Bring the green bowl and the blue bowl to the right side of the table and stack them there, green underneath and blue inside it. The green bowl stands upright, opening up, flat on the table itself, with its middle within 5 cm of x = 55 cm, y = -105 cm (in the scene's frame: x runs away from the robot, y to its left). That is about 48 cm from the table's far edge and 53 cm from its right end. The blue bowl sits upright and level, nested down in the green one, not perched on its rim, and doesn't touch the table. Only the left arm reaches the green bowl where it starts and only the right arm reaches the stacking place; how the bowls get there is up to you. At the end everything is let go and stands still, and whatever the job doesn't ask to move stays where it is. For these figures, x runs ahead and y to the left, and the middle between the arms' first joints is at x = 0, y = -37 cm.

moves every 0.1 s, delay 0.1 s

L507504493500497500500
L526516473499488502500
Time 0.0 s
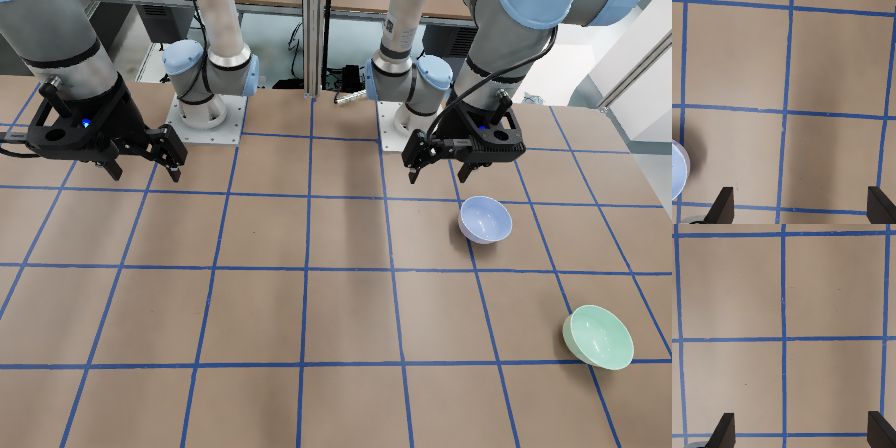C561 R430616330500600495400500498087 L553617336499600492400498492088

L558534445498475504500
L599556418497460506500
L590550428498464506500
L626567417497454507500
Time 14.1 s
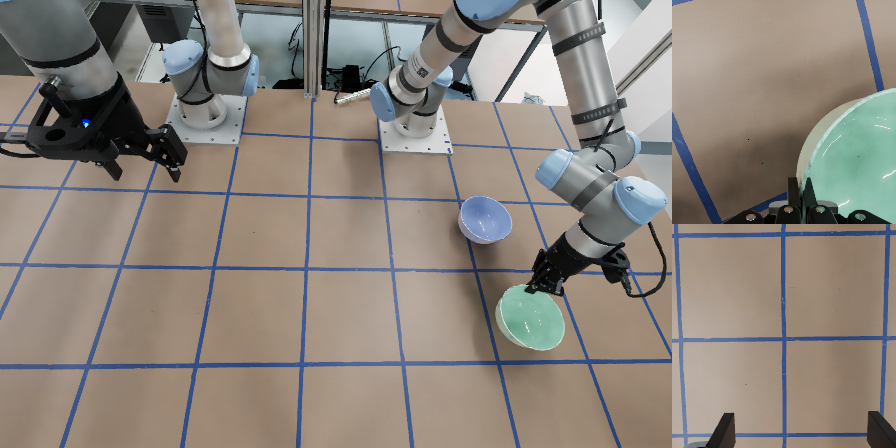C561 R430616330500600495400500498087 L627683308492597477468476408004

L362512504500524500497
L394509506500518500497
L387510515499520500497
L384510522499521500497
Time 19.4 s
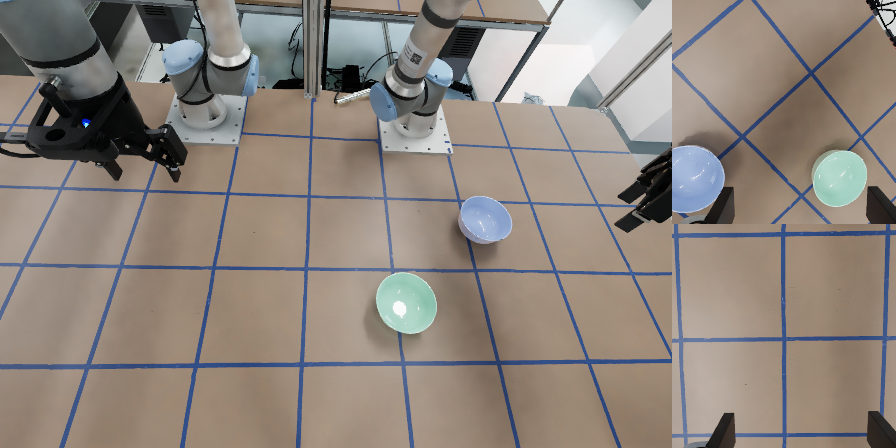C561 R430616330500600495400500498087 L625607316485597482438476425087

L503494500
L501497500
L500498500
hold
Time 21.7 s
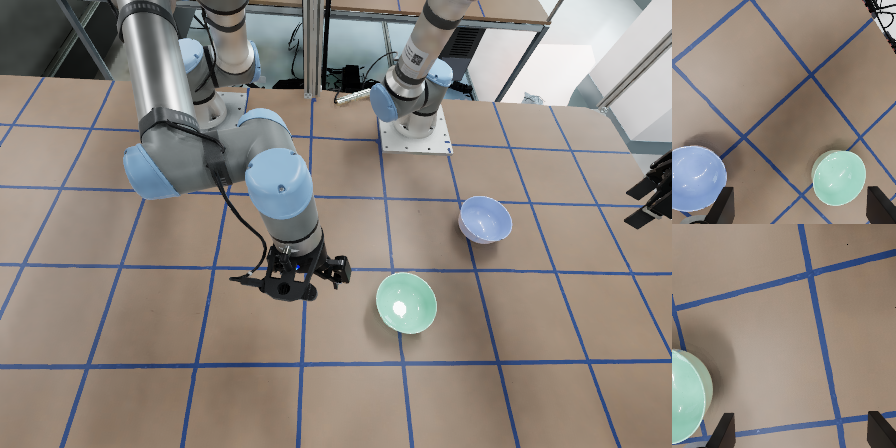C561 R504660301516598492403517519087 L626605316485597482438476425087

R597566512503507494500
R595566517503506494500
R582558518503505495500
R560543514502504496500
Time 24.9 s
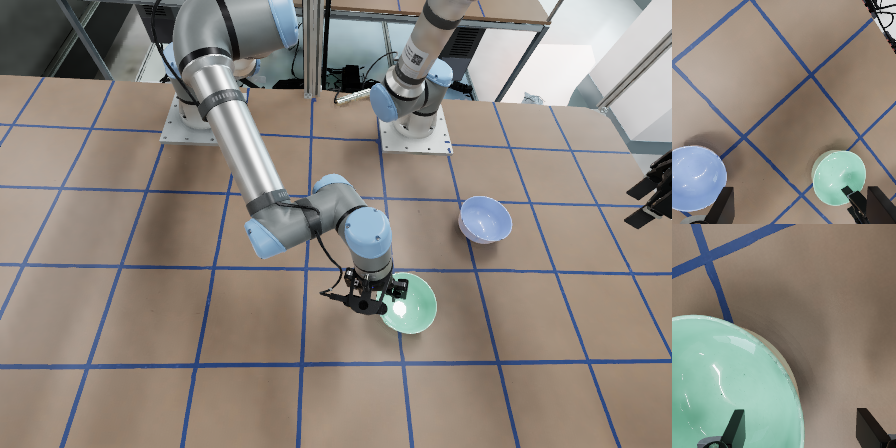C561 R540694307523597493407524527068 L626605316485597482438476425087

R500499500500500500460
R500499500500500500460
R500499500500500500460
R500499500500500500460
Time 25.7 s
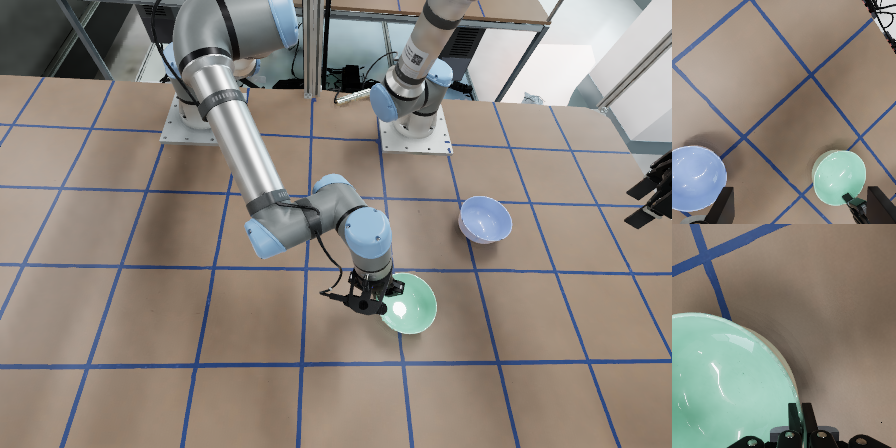C561 R540694307523597494407524527004 L626605316485597482438476425087

hold
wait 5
R500487500
R500474500
R500458500
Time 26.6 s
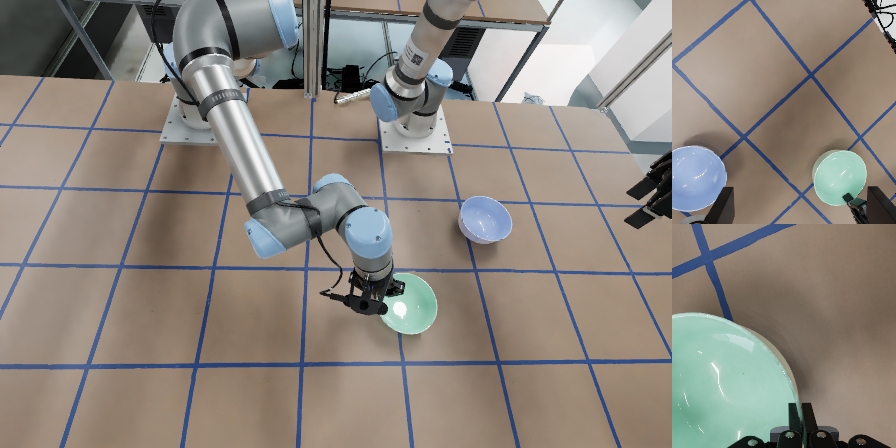C561 R540693307523597494407524527003 L626605316485597482438476425087

R500444500
R500453500
R500465500
R500479501
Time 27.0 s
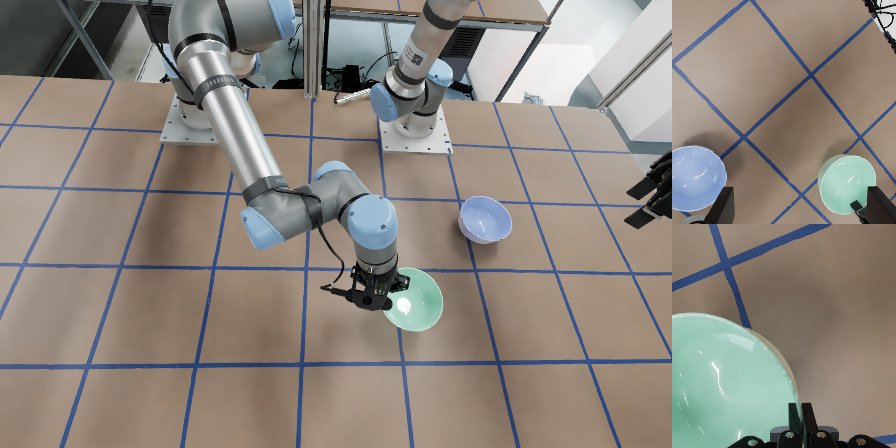C561 R540681306523597494407524527003 L626605316485597482438476425087

R500489501
R500494500
R501496500
R501498500
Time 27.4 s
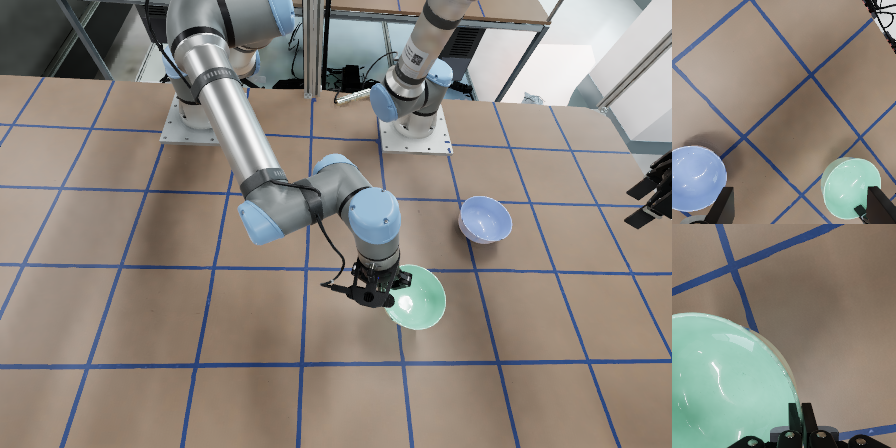C561 R540679307523597494407524527003 L626605316485597482438476425087

hold
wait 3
R494501496500501500497
R475501486500504500497
R445502470500508500497
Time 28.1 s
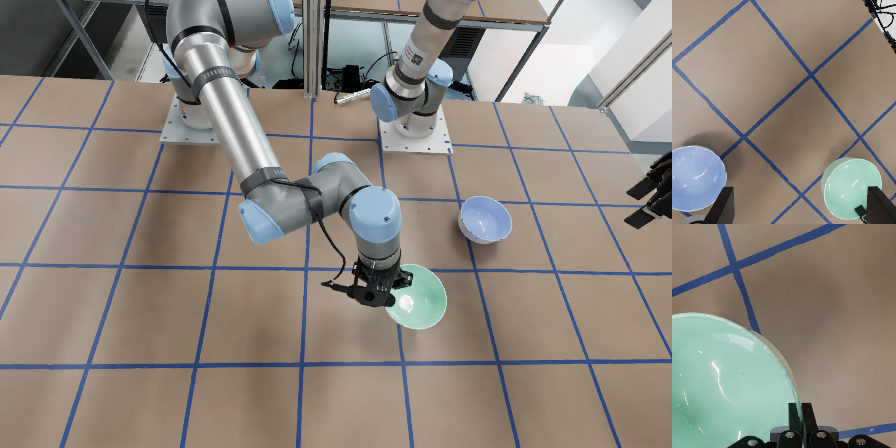C561 R540678306523597494407524527003 L626605316485597482438476425087

R407503453500513500497
R368504439500519500497
R386503450500516500497
R357504447500520500497
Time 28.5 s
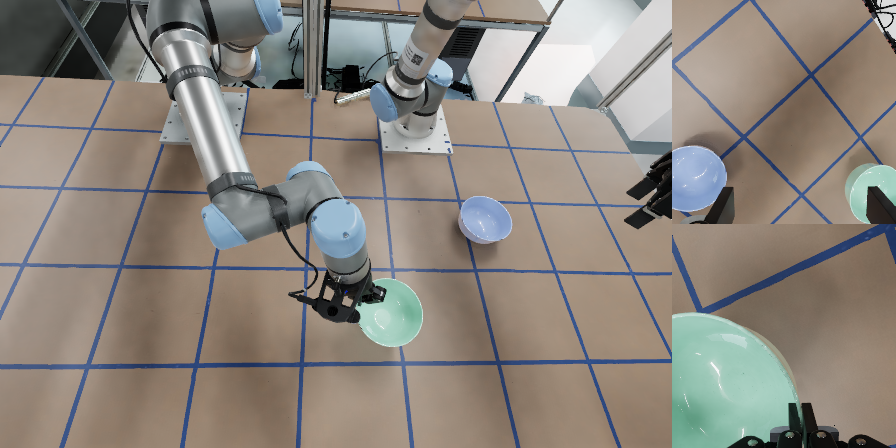C561 R517679295522597491411524538003 L626605316485597482438476425087

R391503463500515500497
R356505462500520500497
R388504473500515500497
R347505474500521500497
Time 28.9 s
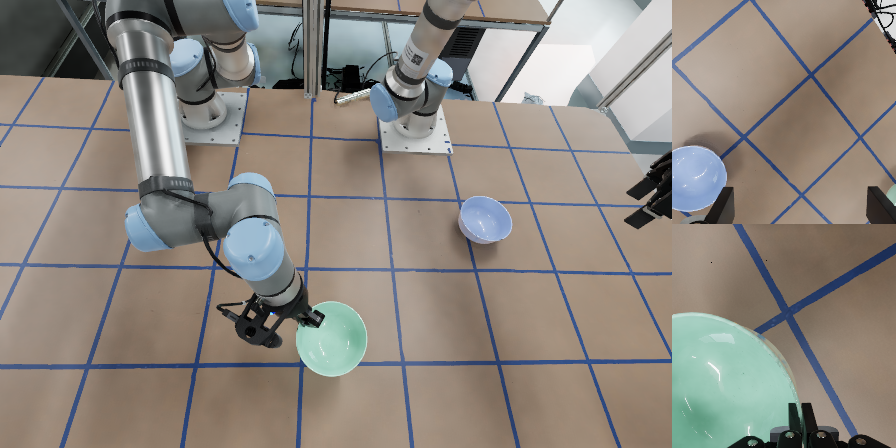C561 R492679286521597488416524549003 L626605316485597482438476425087

R380504483500516500497
R340506488501522500497
R375505494501517500497
R337507505501523500497
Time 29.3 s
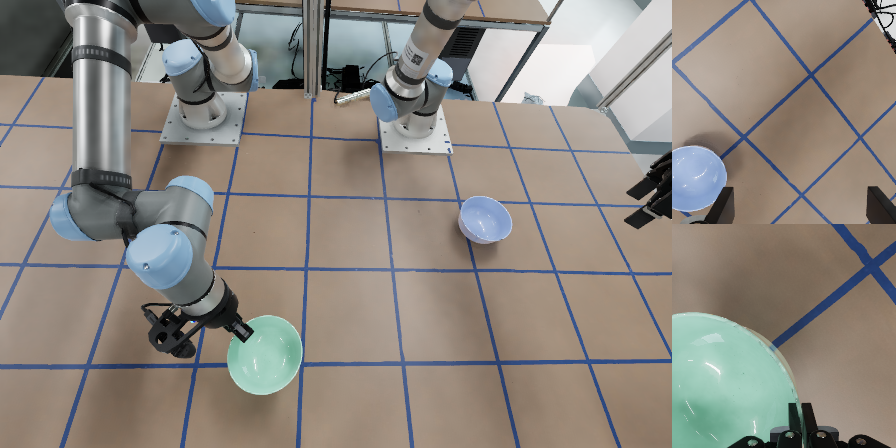C561 R454680280518597485426524563003 L626605316485597482438476425087

R373506507500518500497
R338507522500524500497
R375506520500519500497
R345507538500524500497
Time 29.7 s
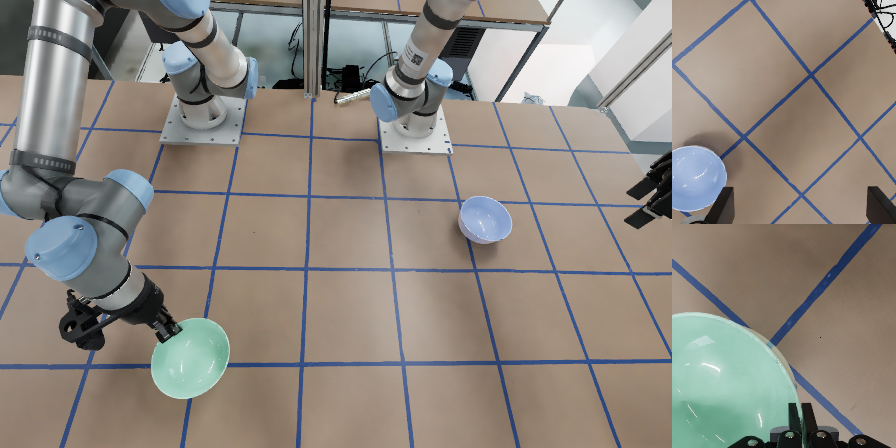C561 R420682283515597482438524575003 L626605316485597482438476425087

R382506533500519500497
R356508552500524500497
R391507543500518500497
R371508562500523500497
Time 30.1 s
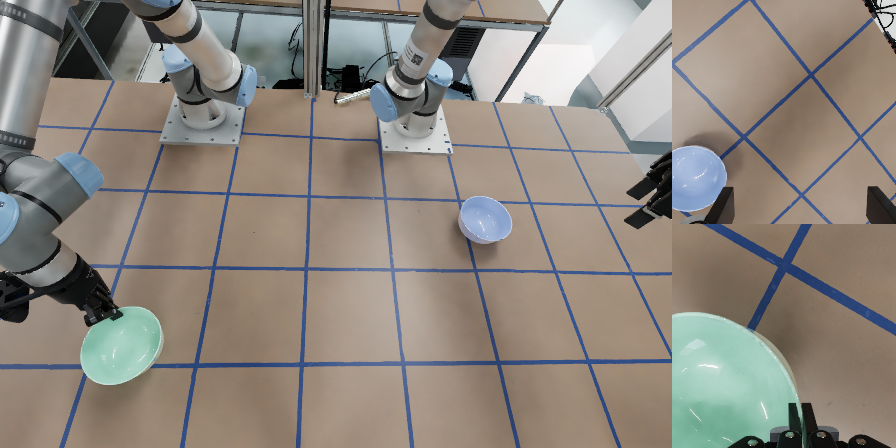C561 R392683290512597480450524583003 L626605316485597482438476425087

R403507550500517500497
R387508569500521500497
R416507555500516500497
R405508571500520500497
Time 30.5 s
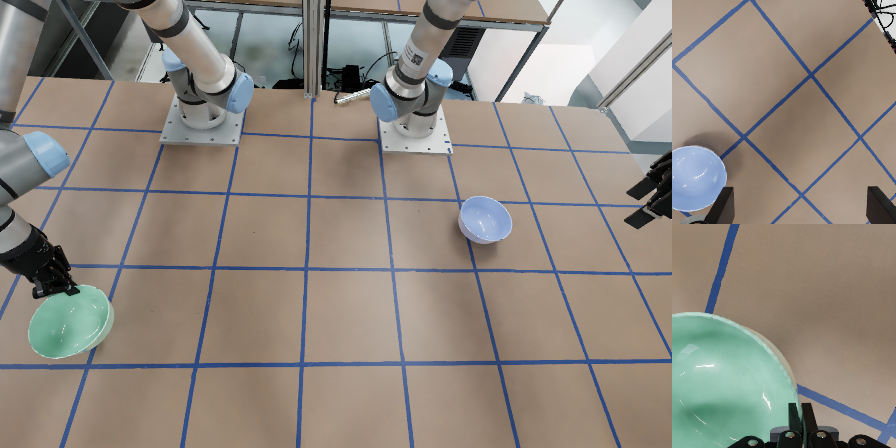C561 R362685306508597478466524591003 L626605316485597482438476425087

R403510583500522500497
R423508569500518500497
R425509575500519500497
R434508572500518500497
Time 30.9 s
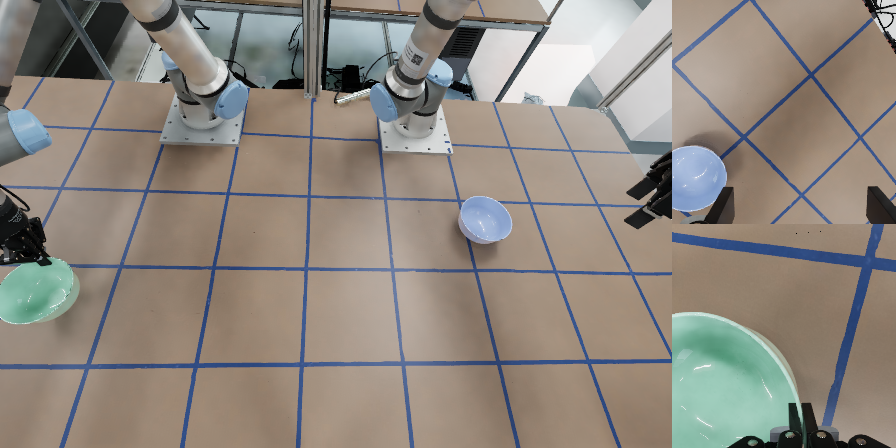C561 R343686321505597477480524595003 L626605316485597482438476425087

R443508567500516500497
R456507555500513500497
R471505538500509499497
R484503523500505499497
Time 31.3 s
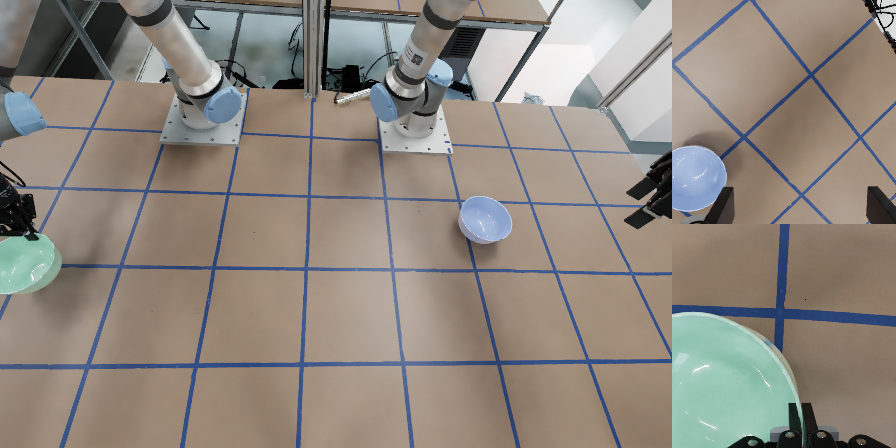C561 R328688337501597476494524597003 L626605316485597482438476425087

R492502513
R496502507
R498502504
R499502502
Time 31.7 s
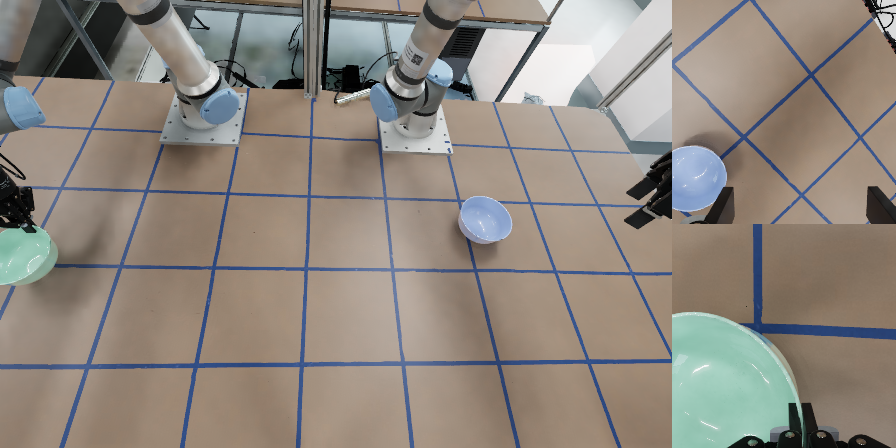C561 R326688340501597476496524597003 L626605316485597482438476425087

hold
hold
R501505500
R501509500
R501513500
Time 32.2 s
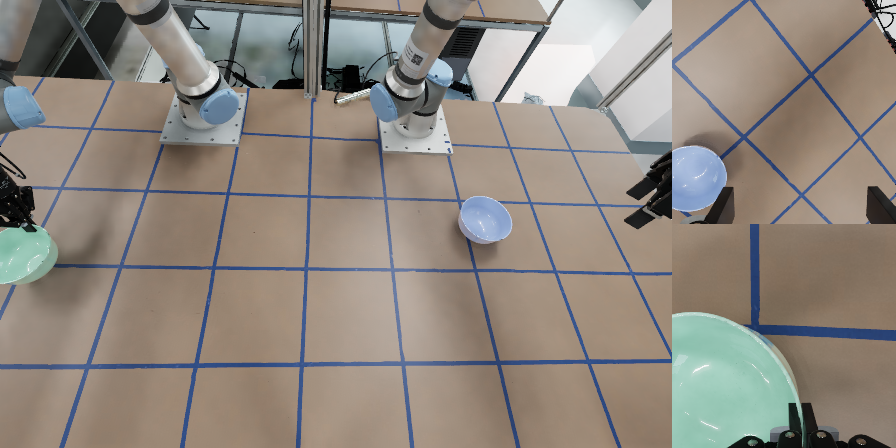C561 R326688341502597476496524597003 L626605316485597482438476425087

R500514499
R500513499
R500511499
R500508499500500501527
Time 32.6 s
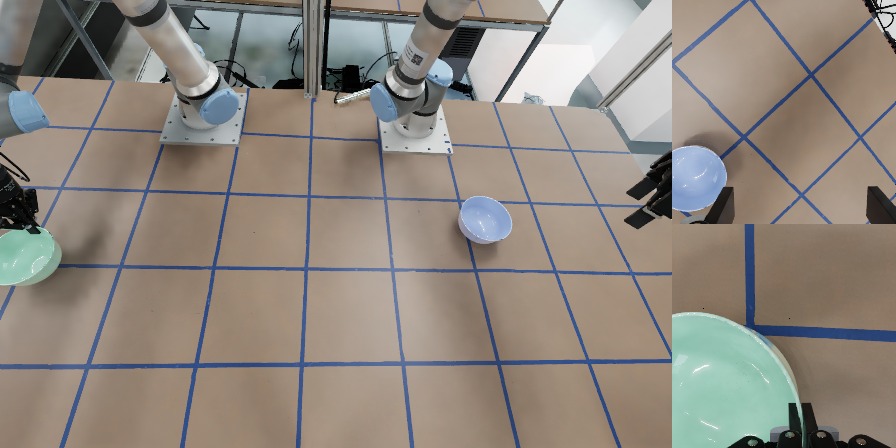C561 R326692341502597476496524597003 L626605316485597482438476425087

R500505499500500501527
R500503499500500501527
R500502499500500500527
R501501499500500500517
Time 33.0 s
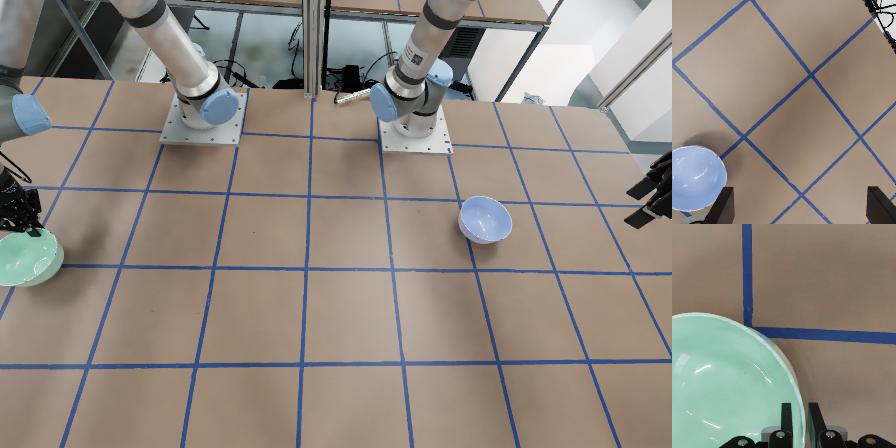C561 R326693341501597476496524597029 L626605316485597482438476425087

hold
R501488503500500500510
R500474506500500500510
R500458510500500500530
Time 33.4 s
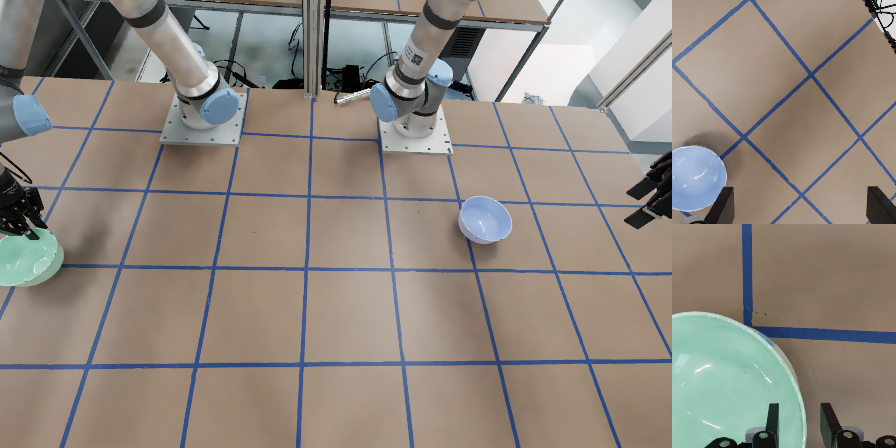C561 R326693341501597476496524597030 L626605316485597482438476425087

R498445513499500500530
R498453511499500500523
R498466508499500500519
R499479505500500500509
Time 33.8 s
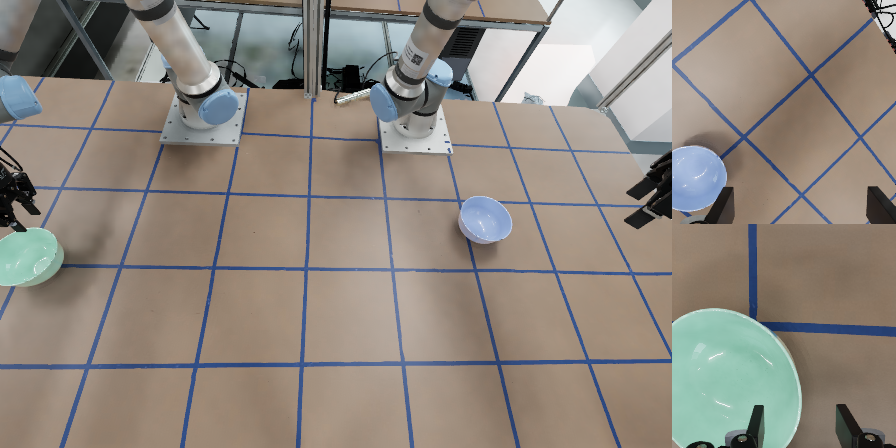C561 R326683343501597476496524597056 L626605316485597482438476425087

R499488503
R499493501
R499495501
R498497501
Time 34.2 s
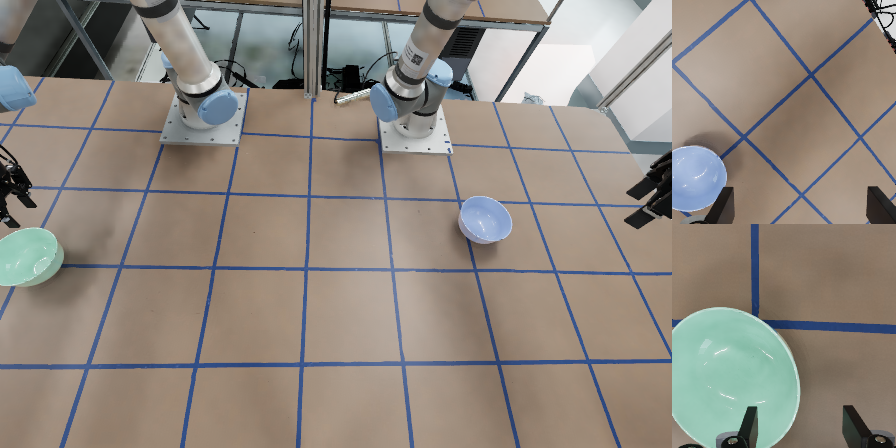C561 R327679344502597476496524597060 L626605316485597482438476425087

R499498500
hold
hold
hold
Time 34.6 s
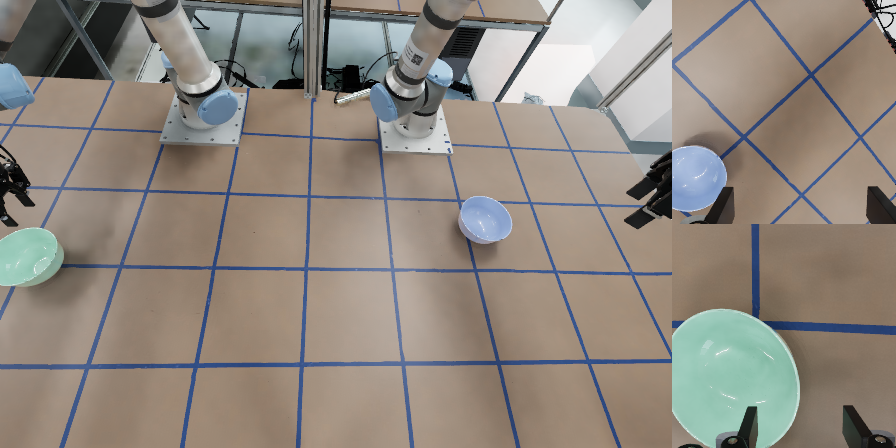C561 R326678344501597476496524597060 L626605316485597482438476425087

hold
R502501497
R508500487500497500500
R518499473500494500500
R533498454500489500500
R550496436500485500500
R570495419500480500500
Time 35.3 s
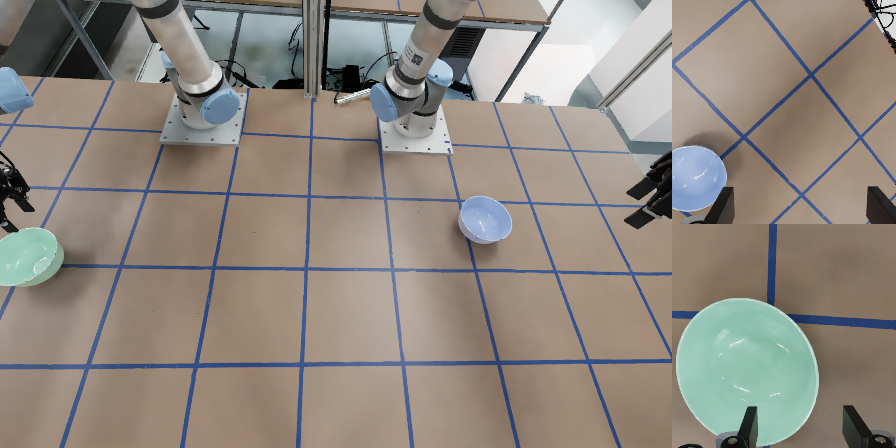C561 R331677337502597476490524597060 L626605316485597482438476425087

R593494404500476500500
R578496423500480500500
R598496416501477499500
R622497412501475499500
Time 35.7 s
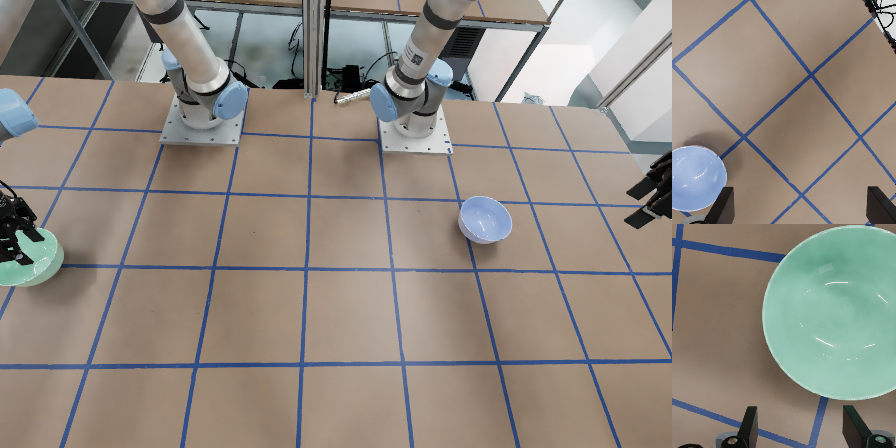C561 R350676316507597477473524593060 L626605316485597482438476425087

R602498429501479499500
R632499424501475500500
R601500446501481500500
R635501441500477500500
